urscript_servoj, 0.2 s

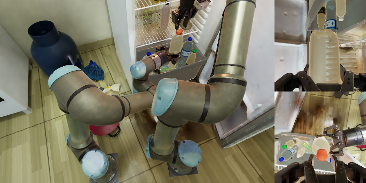R joints 72 -83 53 -64 -87 -41, 528 -246 703, 6 4 -100, -39 92 2, 45. L joints 38 -74 114 -209 -90 1, 531 -250 543, 60 -77 -21, 79 61 0, 67. Camera -127 22 1187, 53 -3 -85, -10 -99 -2
servoj([1.2512, -1.4525, 0.9308, -1.1109, -1.5141, -0.7077]) # right
rq_move(125) # right
servoj([0.6575, -1.2841, 1.9883, -3.6448, -1.5768, 0.0092]) # left
rq_move(61) # left

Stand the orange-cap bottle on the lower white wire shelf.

servoj([1.2519, -1.4513, 0.9322, -1.1108, -1.5144, -0.7067]) # right
rq_move(123) # right
servoj([0.6604, -1.2748, 1.9723, -3.6382, -1.5611, 0.0059]) # left
rq_move(175) # left
